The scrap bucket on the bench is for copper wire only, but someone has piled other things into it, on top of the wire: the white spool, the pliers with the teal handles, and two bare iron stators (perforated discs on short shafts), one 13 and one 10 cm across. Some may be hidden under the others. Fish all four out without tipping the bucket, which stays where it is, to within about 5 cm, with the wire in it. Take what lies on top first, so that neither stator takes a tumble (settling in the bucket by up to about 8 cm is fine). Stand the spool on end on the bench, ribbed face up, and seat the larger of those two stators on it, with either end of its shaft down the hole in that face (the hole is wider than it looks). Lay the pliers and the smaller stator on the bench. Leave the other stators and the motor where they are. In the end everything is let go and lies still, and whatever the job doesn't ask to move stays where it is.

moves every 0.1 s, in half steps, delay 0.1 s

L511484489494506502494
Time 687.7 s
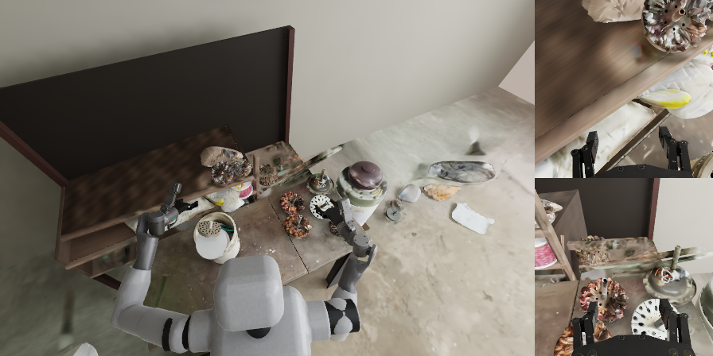C551 R563739398463525590592499538072e562767277 L401747407517560578598498480072e376733283

L522468478490514503494
L533438464486522505485e469420514
L540426453479526509488e453362507
L534418452477526512482
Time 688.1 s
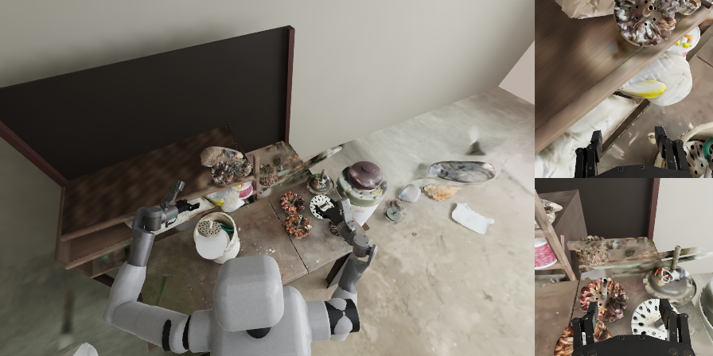C551 R563739398463525590592499538072e562767277 L408740401526568569595496468060e373722285

L532420448477526512488
L539420439475530510482e496322498
L543416427471532510487e513310493
L542424419469532512492e525314488
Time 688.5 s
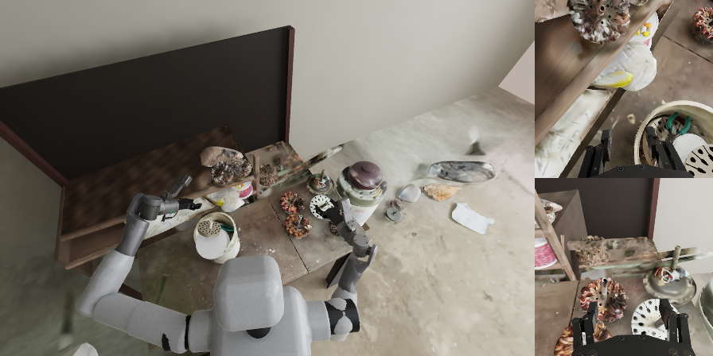C551 R563739398463525590592499538072e562767277 L417730393533577554588496452039e369697287

L540434413469532512500e533326484
L526442422473524512500e535356483
L519458433479518512500e533392482
L517478457489514509500
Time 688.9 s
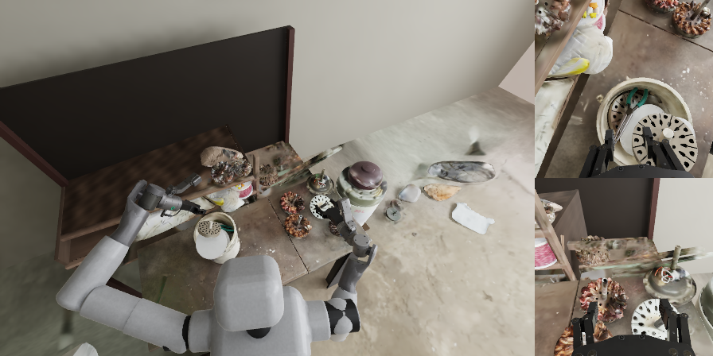C551 R563739398463525590592499538072e562767277 L427722381539586533578489438034e373675287

L523500466490512505500
L524500472492510503500
L520500479494508504500e516472501
L515500483494508504500e514474501
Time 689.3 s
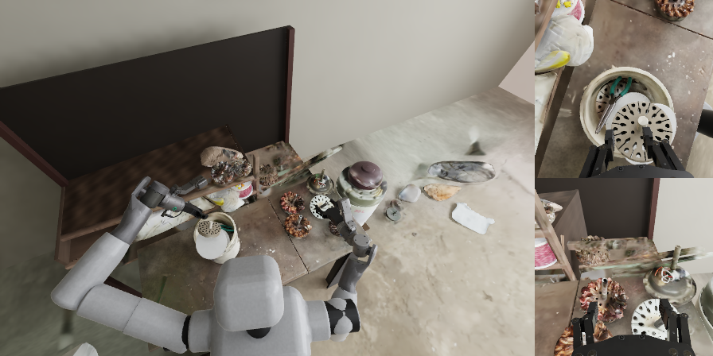C551 R563739398463525590592499538072e562767277 L431720373537590523572487432034e376666286

L511500485496506504500
L509500489496504502500
L511500489496504500500
L509500489496504502500
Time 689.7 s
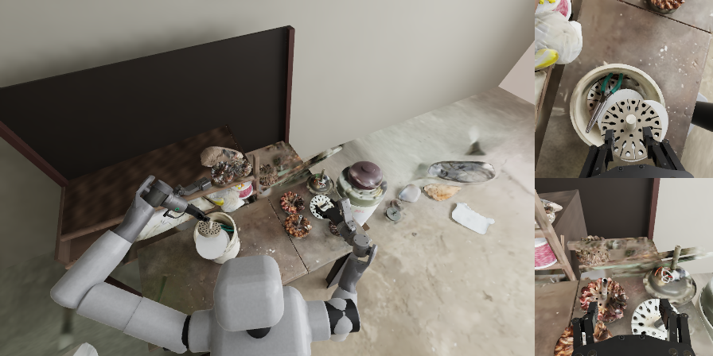C551 R563739398463525590592499538072e562767277 L433720370537591519570486430034e378663287

L509500489496504502500
L509500491
L502500496
L500500498
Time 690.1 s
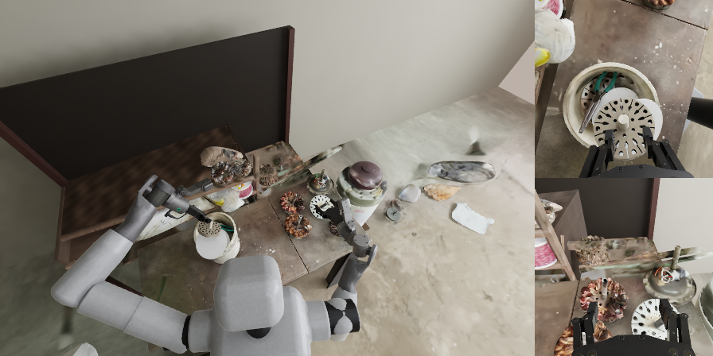C551 R563739398463525590592499538072e562767277 L435720368537592516568485429034e379662287

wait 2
L498520498
L496540498500502500500
L502556500
L510562503
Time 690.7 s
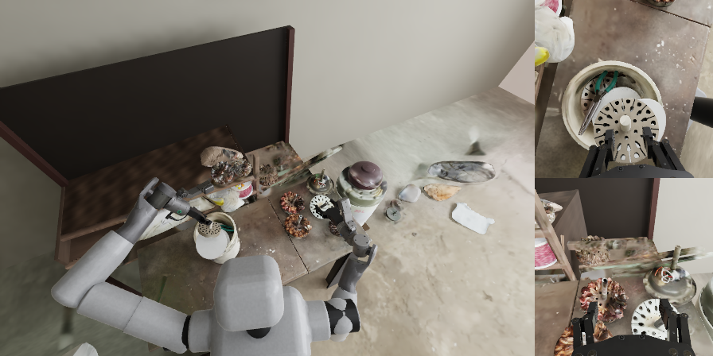C551 R563739398463525590592499538072e562767277 L435723368536592516568486428034e378664287

L512548501
L512530501
L508514501500502500466e504494504
L504506498500502500466e504492500
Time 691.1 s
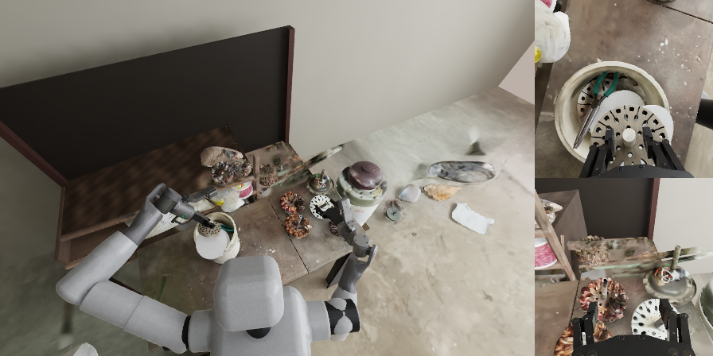C551 R563739398463525590592499538072e562767277 L436732369536592515568485428034e377667289

L500500500500500500479
L500500500500500500485
L500500500500500500485
L500500500500500500485
L500486500
L500474500
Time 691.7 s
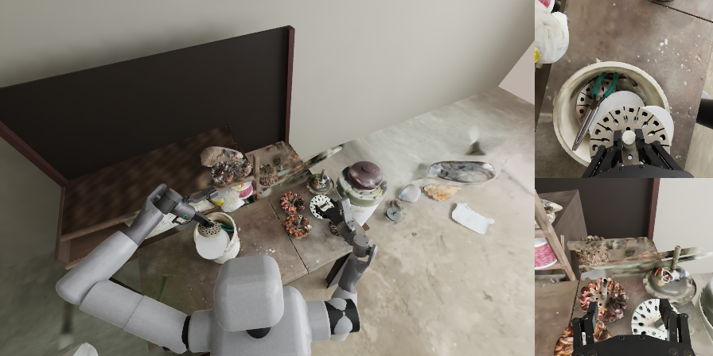C551 R563739398463525590592499538072e562767277 L437733368537592515567485428015e378666289

L500456504
L502444506
L502448506
L502456506
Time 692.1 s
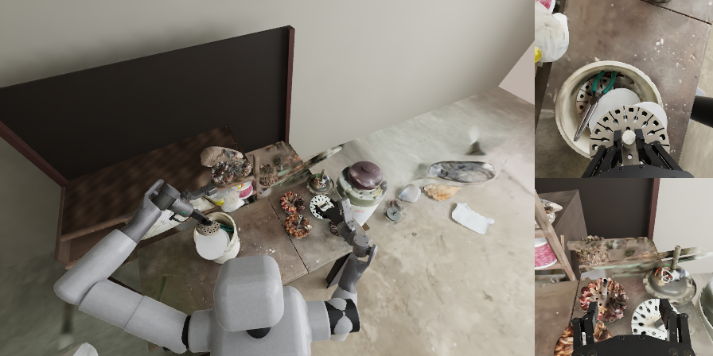C551 R563739398463525590592499538072e562767277 L437726368536592514567484428015e379663289

L502472506
L502484504
L502492504
L502492504
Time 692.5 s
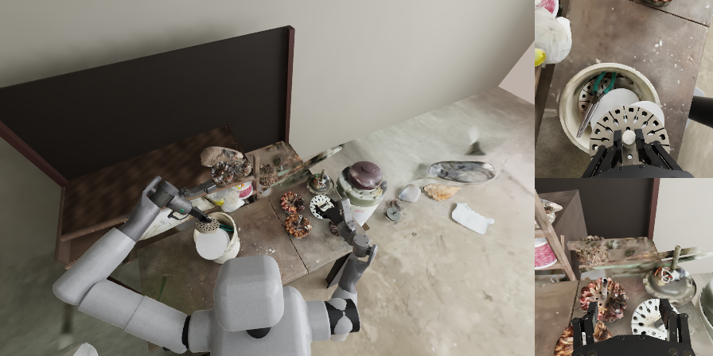C551 R563739398463525590592499538072e562767277 L436723368536592514568485428015e380661288

L502492504
L502492504
L504492502
L502494502
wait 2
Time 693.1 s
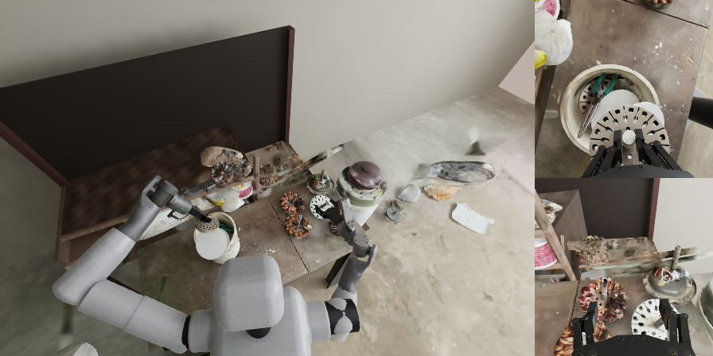C551 R563739398463525590592499538072e562767277 L437722369536592515567485428015e380661288

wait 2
L480500501
L458500503
L437502505
L429502507
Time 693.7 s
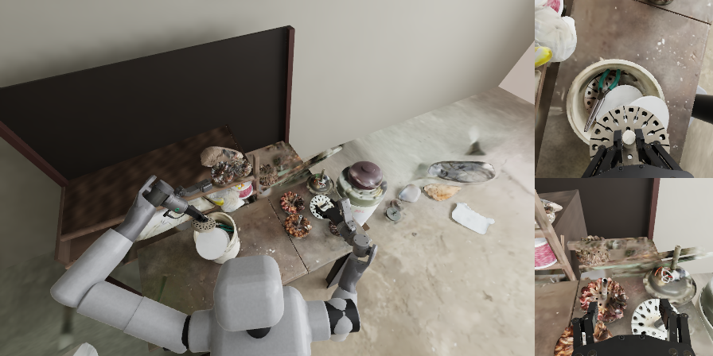C551 R563739398463525590592499538072e562767277 L431722369536592515567486427015e379662287

L427500507e483522487
L427500507e481528491
L431502505
L429502505
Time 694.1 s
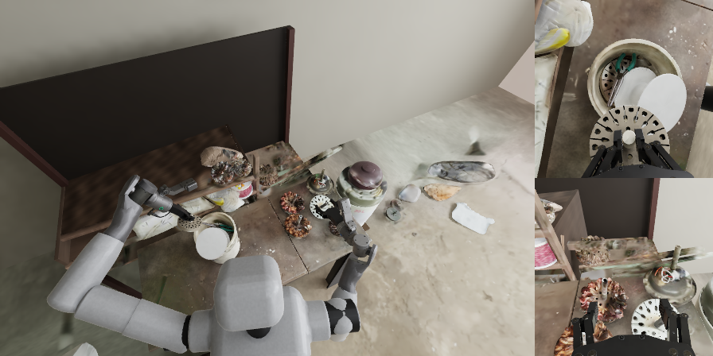C551 R563739398463525590592499538072e562767277 L417722370536592515567486427015e376665284

L454502503
L456512505e488522499
L444522502e488522499
L431530507
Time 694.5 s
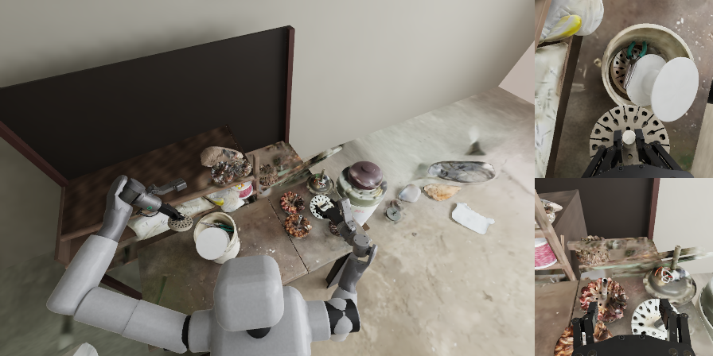C551 R563739398463525590592499538072e562767277 L406723371536592515567486427015e375667283

L448546502
L462560501
L472572498
L482576497e476558500
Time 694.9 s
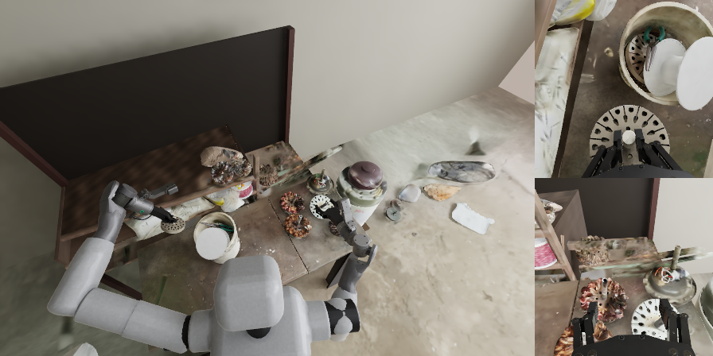C551 R563739398463525590592499538072e562767277 L396732373536592516567486427015e373670283

L494578496e476564498
L508578497
L506550496
L504550494
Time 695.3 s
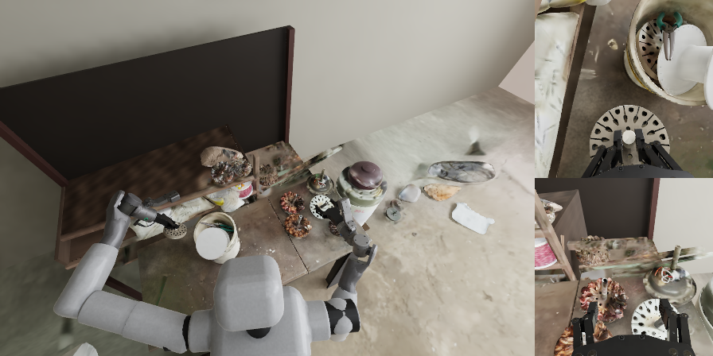C551 R563739398463525590592499538072e562767277 L394745373536592516568486428015e370679283

L504562498
L503580492e490540499
L503552492e492534497
L506550494
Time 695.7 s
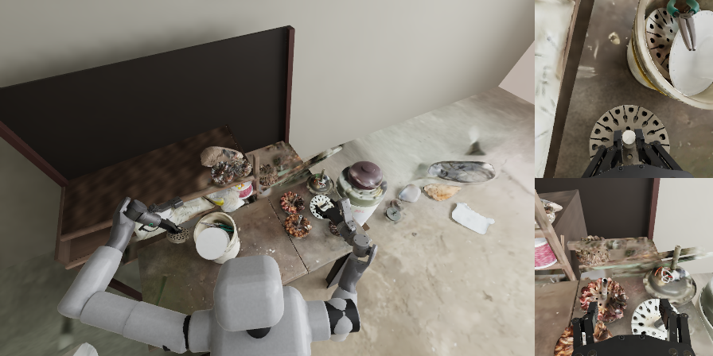C551 R563739398463525590592499538072e562767277 L393758373536592516568486428015e369684284

L506562498
L502578494
L503552492
L503552492
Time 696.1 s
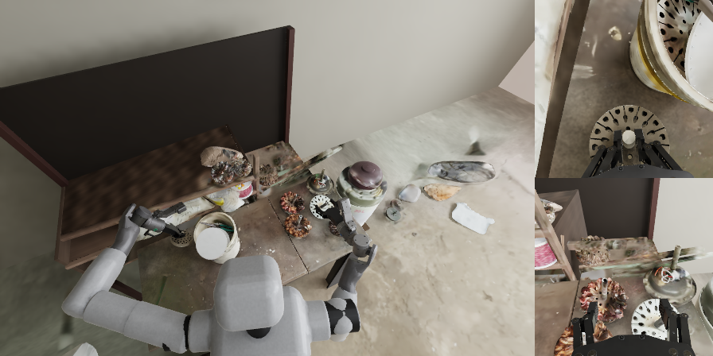C551 R563739398463525590592499538072e562767277 L394769373536592516567486428015e369688285

L504564498
L502566494e499526508
L501562492e499526508
L502560496
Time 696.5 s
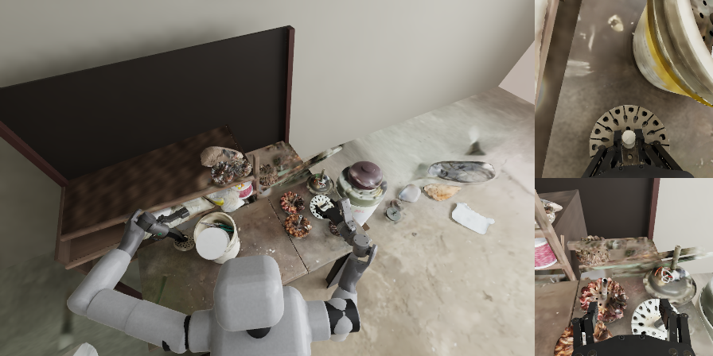C551 R563739398463525590592499538072e562767277 L394780373536592516567486427015e369691288

L500550494
L502536494
L502520496500500498523
L502510496500500498523
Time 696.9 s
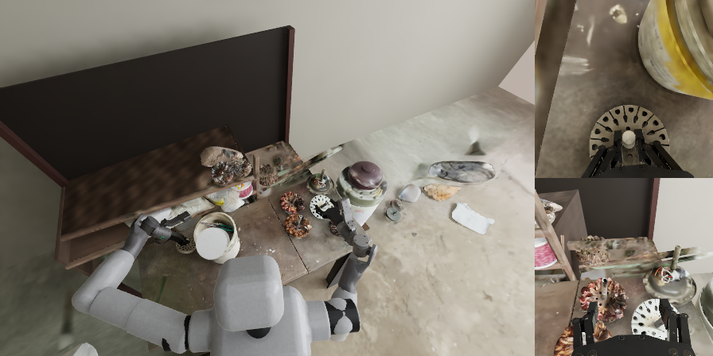C551 R563739398463525590592499538072e562767277 L394788373537592516567486427017e369694289

L502506494498500500519
L499510490
L499510492
L499508492
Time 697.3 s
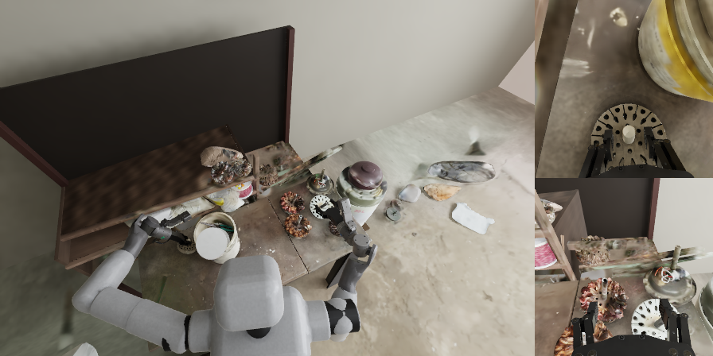C551 R563739398463525590592499538072e562767277 L394788373537591516567486427037e369694289

L500504496
L500488498
L500474500
L500454506
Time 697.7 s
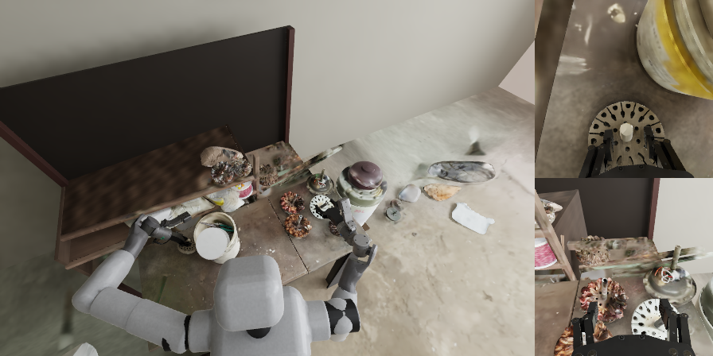C551 R563739398463525590592499538072e562767277 L394788372537592515567485428037e369694289

L499444508
L501448508
L502460506
L500478502
